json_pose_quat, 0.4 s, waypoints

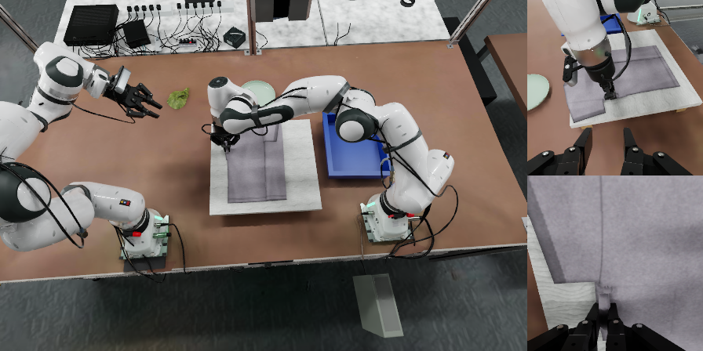R 298 155 110, -21 2 -98, -3 -100 -1, 12. L 339 384 357, -15 -71 -69, -98 21 0, 37. Camera -286 29 1193, 38 -2 -93, -7 -100 0
{"right": {"position": [0.298, 0.155, 0.110], "rotation": [0.006, -0.994, 0.013, 0.104], "gripper": 0.012}, "left": {"position": [0.339, 0.384, 0.357], "rotation": [0.307, 0.577, -0.714, 0.250], "gripper": 0.037}}

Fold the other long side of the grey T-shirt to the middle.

{"right": {"position": [0.295, 0.116, 0.190], "rotation": [0.097, -0.990, 0.004, 0.102], "gripper": 0.000}, "left": {"position": [0.340, 0.384, 0.357], "rotation": [0.308, 0.577, -0.714, 0.250], "gripper": 0.036}}
